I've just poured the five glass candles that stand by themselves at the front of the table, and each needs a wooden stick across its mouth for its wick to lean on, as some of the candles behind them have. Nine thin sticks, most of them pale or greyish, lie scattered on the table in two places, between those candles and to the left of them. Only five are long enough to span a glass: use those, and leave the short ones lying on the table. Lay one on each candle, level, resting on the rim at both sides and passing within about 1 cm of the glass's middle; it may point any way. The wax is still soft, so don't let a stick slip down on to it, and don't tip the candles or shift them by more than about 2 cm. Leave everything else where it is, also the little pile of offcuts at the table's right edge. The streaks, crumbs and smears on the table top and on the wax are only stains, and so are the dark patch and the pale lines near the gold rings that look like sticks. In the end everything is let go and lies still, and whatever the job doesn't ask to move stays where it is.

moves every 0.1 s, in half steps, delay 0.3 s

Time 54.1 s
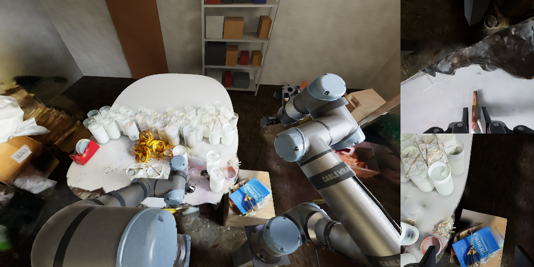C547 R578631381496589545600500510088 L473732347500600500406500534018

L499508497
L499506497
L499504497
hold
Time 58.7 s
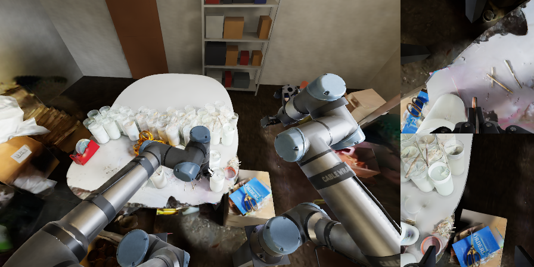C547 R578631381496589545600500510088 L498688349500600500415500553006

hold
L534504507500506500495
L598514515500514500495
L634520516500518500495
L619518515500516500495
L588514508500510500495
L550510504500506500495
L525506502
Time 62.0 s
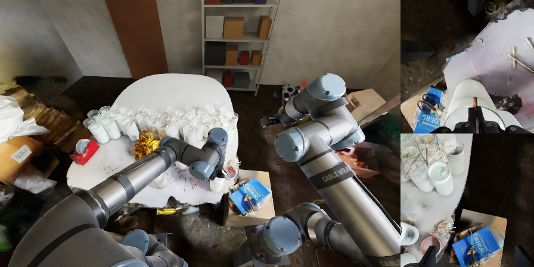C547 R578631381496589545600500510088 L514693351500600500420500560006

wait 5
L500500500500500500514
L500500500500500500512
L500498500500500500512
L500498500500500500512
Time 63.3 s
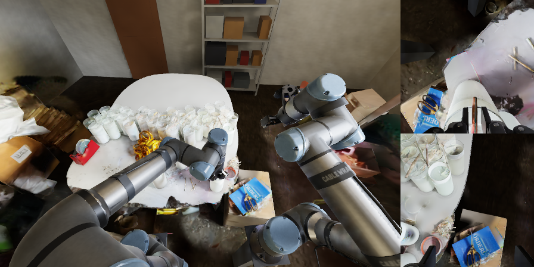C547 R578631381496589545600500510088 L514694351500600500420500560018

L477460508
L472460510
L470460509
L473466508
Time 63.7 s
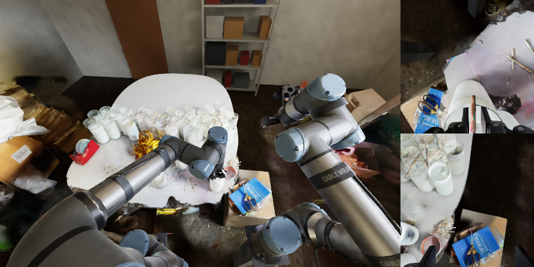C547 R578631381496589545600500510088 L513691351500600500420500560018

L473466508
L473464508
L470462509
L468462509
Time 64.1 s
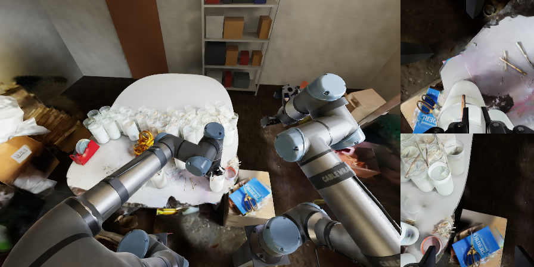C547 R578631381496589545600500510088 L510686351500600500420500560018

L468460510
L473466508
L480474507
L487482505
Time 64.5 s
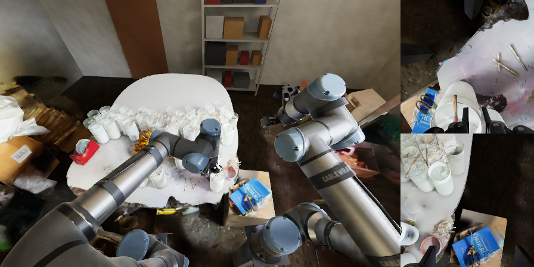C547 R578631381496589545600500510088 L506682352500600500420500560018

L492490503
L497494503
L499496502
hold
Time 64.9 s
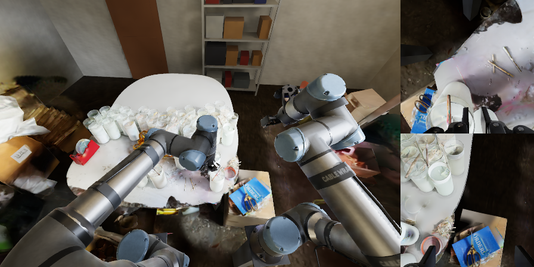C547 R578631381496589545600500510088 L504679353500600500420500560018

hold
hold
hold
hold
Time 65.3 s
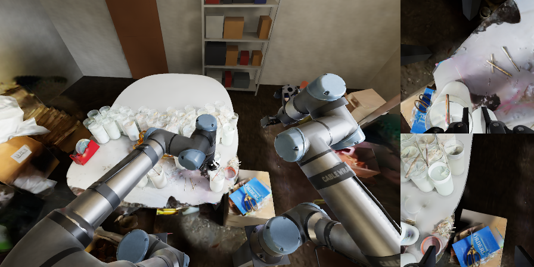C547 R578631381496589545600500510088 L503678353500600500420500560018

L496514505500496500500
L478546521500484500500
L453594541500468500500
L420644558500450500500
L389686560500434500500
L366712553500422500500
L389670534498438499500
L383668516498436499500
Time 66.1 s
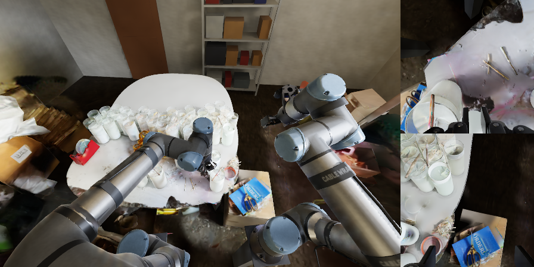C547 R578631381496589545600500510088 L499688358500600500414500550018

L386656498498438499500
L392644488500440500500
L412616483500450500500
L440578484500466500500
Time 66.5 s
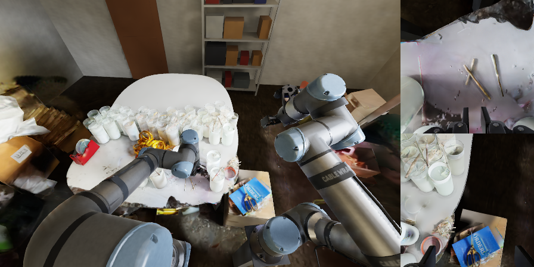C547 R578631381496589545600500510088 L485710363500600500403500524018

L464546487500480500500
L480524492500490500500
L489512495
L495508496
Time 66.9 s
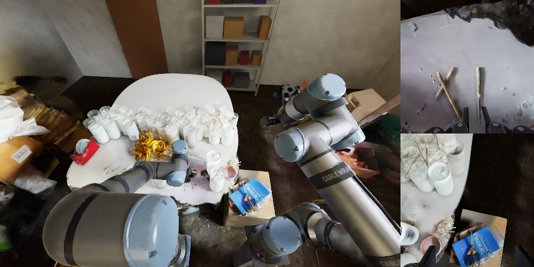C547 R578631381496589545600500510088 L474724362500600500400500503018

L497504497
L499504497
hold
hold
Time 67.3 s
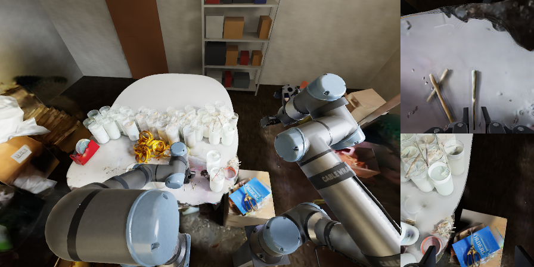C547 R578631381496589545600500510088 L472726362500600501400500500018

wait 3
L501504498
L500508494
L499512491
L501516487
L501516487
L500516489
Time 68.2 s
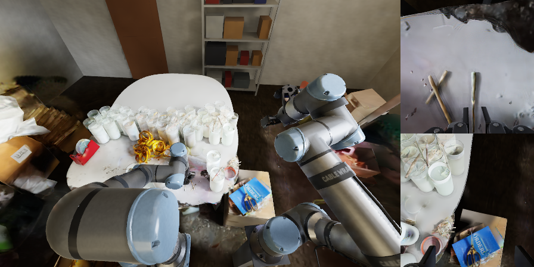C547 R578631381496589545600500510088 L472727361500600500400500499018

L500514489
L499512491
L501512492
L501510492
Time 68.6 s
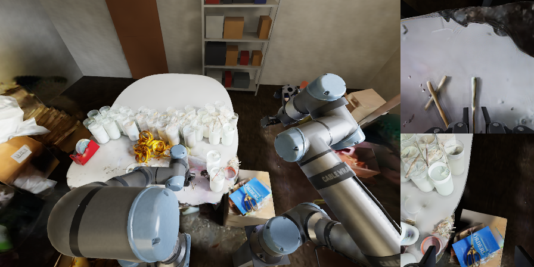C547 R578631381496589545600500510088 L472729360500600500400500500018

L500510494
L500508494
L500508494
L500508494
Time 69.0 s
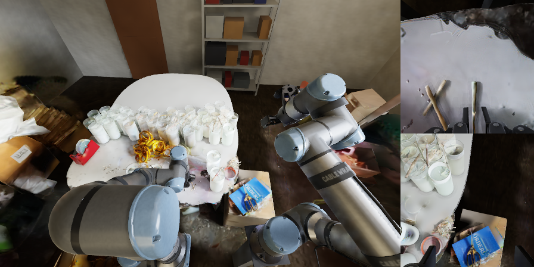C547 R578631381496589545600500510088 L472730359500600500400500500018

L500508496
L500508496
L500508496
L500508496
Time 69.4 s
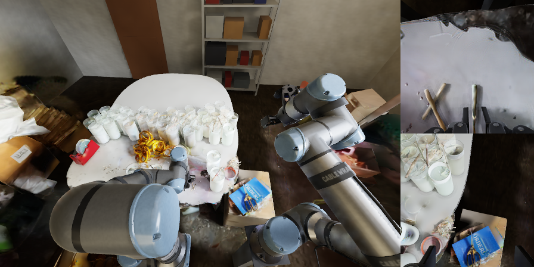C547 R578631381496589545600500510088 L472731358500600500400500500018

L501508498
L501508498
L501508498
L501506498
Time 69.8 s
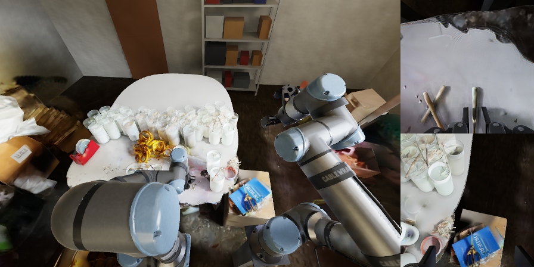C547 R578631381496589545600500510088 L472732357500600500400500500018

L501504498
hold
hold
hold
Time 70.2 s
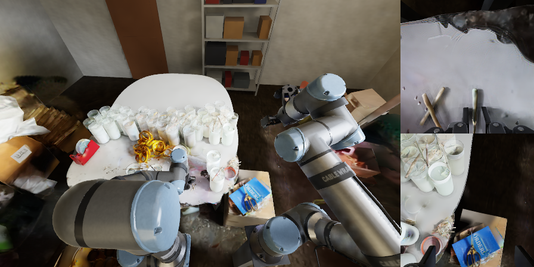C547 R578631381496589545600500510088 L472733357500600500400500500018

hold
L500500500500500500483
L500500500500500500483
L500500500500500500483
hold
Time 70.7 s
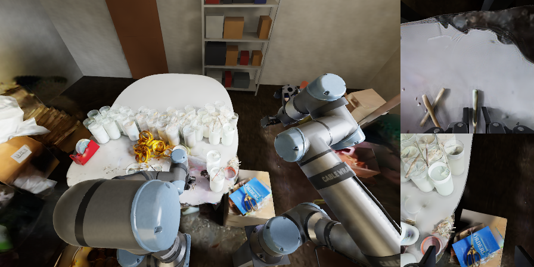C547 R578631381496589545600500510088 L472733357500600500400500500018

L500498500500500500495
hold
L500486500
L500474500
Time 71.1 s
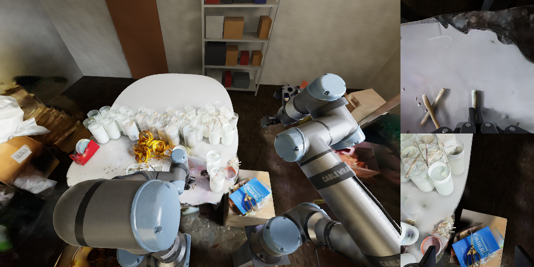C547 R578631381496589545600500510088 L472733357500600500400500500004

L500464500
L499460502
L499468502
L499478502
L499488502
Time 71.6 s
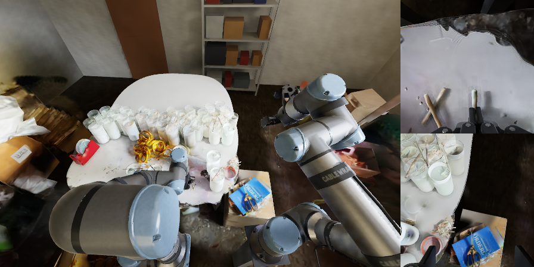C547 R578631381496589545600500510088 L472731357500600500400500500004

L499494502
L499496502
hold
hold
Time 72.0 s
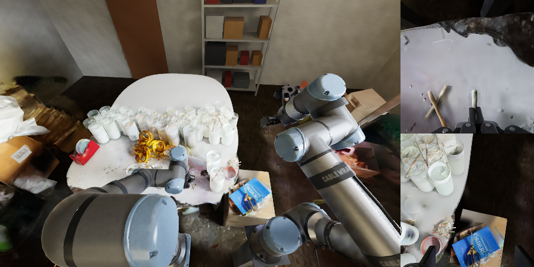C547 R578631381496589545600500510088 L472728357500600500400500500004

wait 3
L507494509
L525470530500502500496
L554432557500506500496
L586388579500510500496
L619346590500512500496
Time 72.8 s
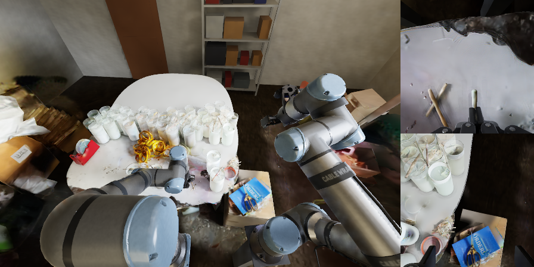C547 R578631381496589545600500510088 L472727357500600501400500500004

L642314587500514500496
L615348563500510500496
L617344546500510500496
L607356529500508500496
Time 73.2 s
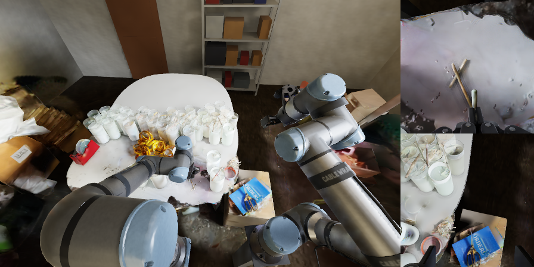C547 R578631381496589545600500510088 L481716366500600501400500503004

L590378518500508500496
L565412510
L540446503
L522472500
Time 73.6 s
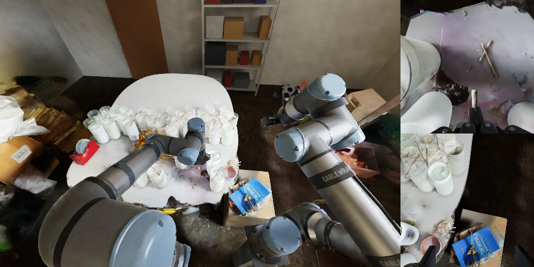C547 R578631381496589545600500510088 L495697373500600501400500507004

L509488499
L504494500
hold
hold
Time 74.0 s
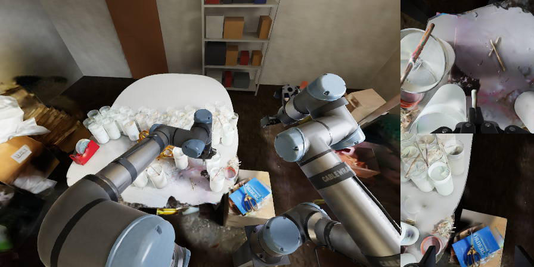C547 R578631381496589545600500510088 L501689374500600501400500509004

hold
hold
hold
L524504514
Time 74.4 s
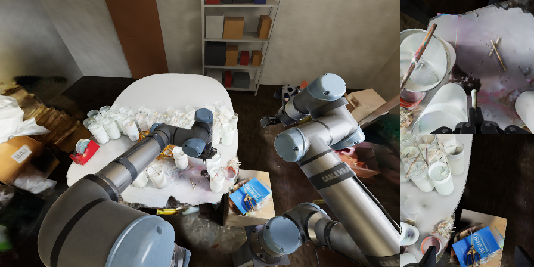C547 R578631381496589545600500510088 L502688374500600501400500510004

L575512544502504501496
L600516556
L589514552
L565512536
L537508522
L520504510
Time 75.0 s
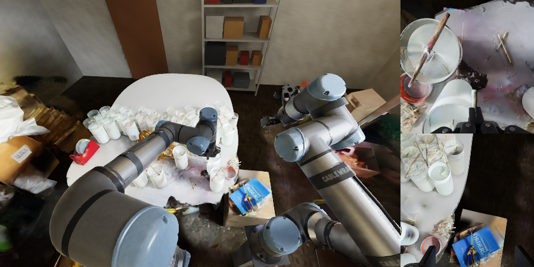C547 R578631381496589545600500510088 L508689378500600501401500511004

L508502506
L505500504
hold
hold
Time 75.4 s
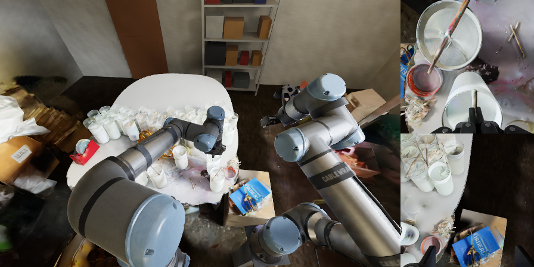C547 R578631381496589545600500510088 L514690381500600501401500511004

hold
hold
hold
L498502499
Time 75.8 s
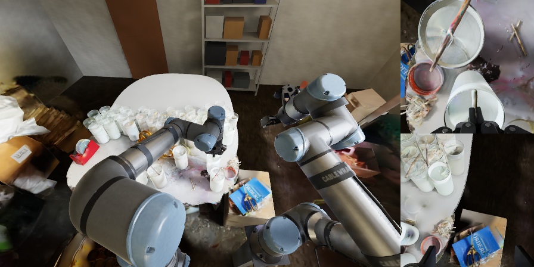C547 R578631381496589545600500510088 L515690382500600502401500511004

L498506499
L498508499
L498510499
L498510499
L498510499
L498510499
L498510499
L500510500
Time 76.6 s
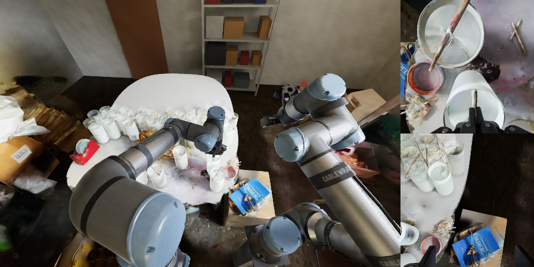C547 R578631381496589545600500510088 L514691382500600502401500511004

L500510500
L500510500
L500512500
L498512499
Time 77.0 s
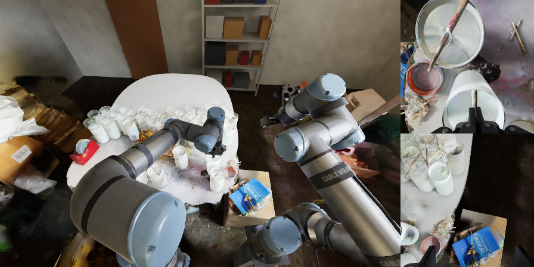C547 R578631381496589545600500510088 L514692382500600502401500511004

L499510497
L499508497
L499506497
hold
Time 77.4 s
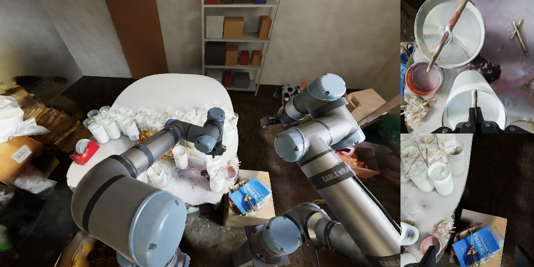C547 R578631381496589545600500510088 L514693382500600502401500511004

hold
hold
hold
hold
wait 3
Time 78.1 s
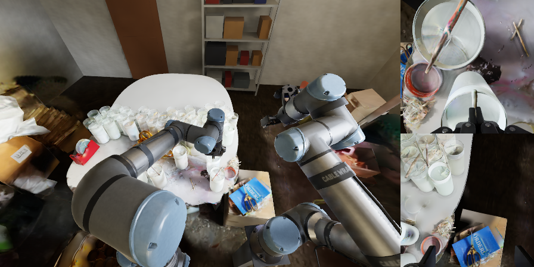C547 R578631381496589545600500510088 L514694382500600502401500511004

L500498500500502500514
L500498500500502500514
L500498500500502500514
L500498500500500500514
L502486501
L501474503
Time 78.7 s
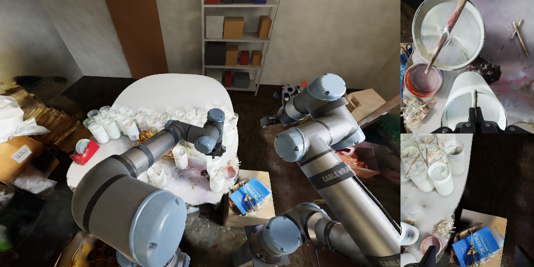C547 R578631381496589545600500510088 L514694382500600502401500512004

L501462503
L501454503
L500462500
L500472500
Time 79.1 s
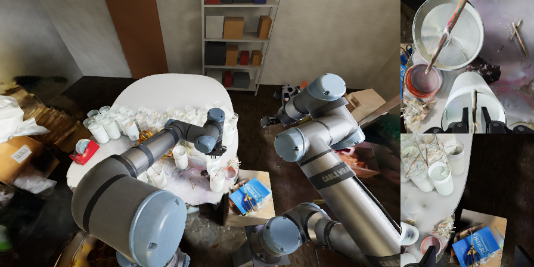C547 R578631381496589545600500510088 L514693381500600501401499512018

L500482500
L500490500
L502494501
L502496501
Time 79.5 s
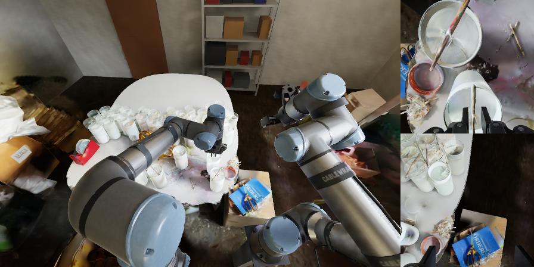C547 R578631381496589545600500510088 L514688382500600501401499512018

hold
hold
hold
hold
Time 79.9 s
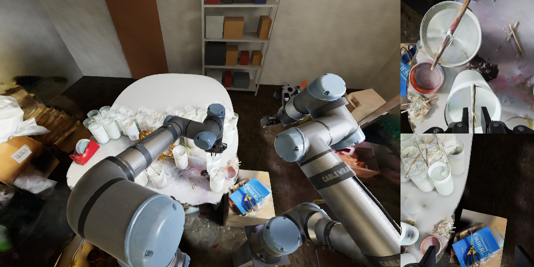C547 R578631381496589545600500510088 L514687382500600502401500512018

hold
L466500488500494500500
L398500460498478499500
L338506426498464499500
L326510413498460499500
L364510426498468499500
L411510448498478499500
L452508469500488500500
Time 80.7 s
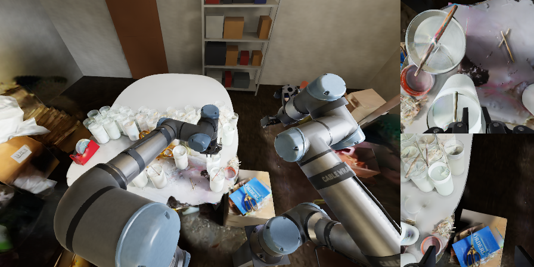C547 R578631381496589545600500510088 L508687379500600502400500507018

L476506486500494500500
L488504493
L494502498
hold
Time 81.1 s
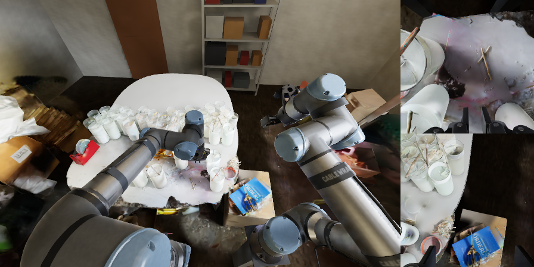C547 R578631381496589545600500510088 L492688371500600501400500494018

hold
hold
hold
L497520503500496500500
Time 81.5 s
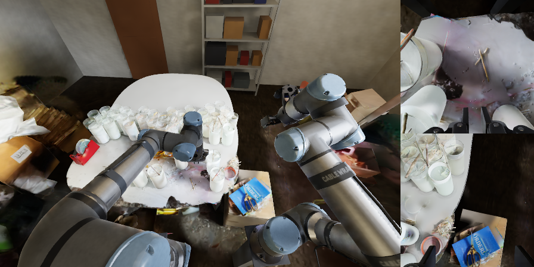C547 R578631381496589545600500510088 L490688370500600501400500493018

L487568505498486499500
L471630503498474499500
L456688492498462499500
L445718477498454499500
L443716461498452499500
L451676456498460499500
L465620464498472499500
